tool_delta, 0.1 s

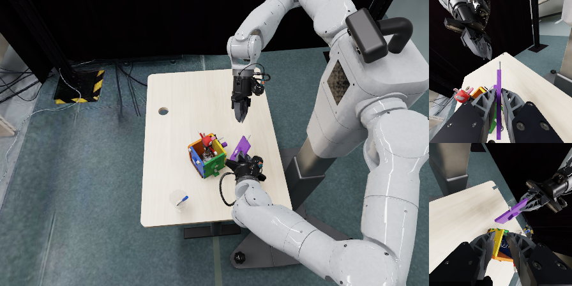R 88 828 584, -2 76 -65, -49 -57 -65, 25. L 97 855 452, 1 45 89, 88 43 -23, 7. Camera 1071, 0 86 50, 100 0 0

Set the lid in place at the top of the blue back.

R496474511493496516499 L500500500500500500493
